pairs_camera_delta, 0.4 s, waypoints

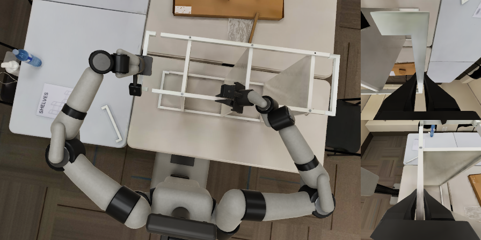R 145 -81 809, -73 -4 68, 13 -99 9, 15. L -145 -215 823, 5 -25 97, -99 -13 2, 14. Camera 1309, 0 -9 -100

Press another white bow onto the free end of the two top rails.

R: rotation rx=+0.1 ry=+0.0 rz=+0.0 grip=-15 | L: position x=+8 y=+2 z=-3 rotation rx=-0.2 ry=+0.0 rz=-0.2 grip=-14
